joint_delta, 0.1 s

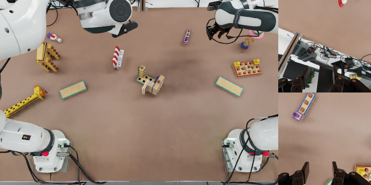R joints 1 10 12 -116 -5 125 5, 560 -399 202, -2 -5 -100, 21 -98 4, 50. L joints -11 8 -35 -107 58 125 77, 587 152 376, 69 19 -69, -40 90 -15, 51. Camera -89 23 1038, 35 1 -94, 0 -100 -1

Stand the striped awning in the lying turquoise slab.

R490511501513528520469499 L510469501417534581521499
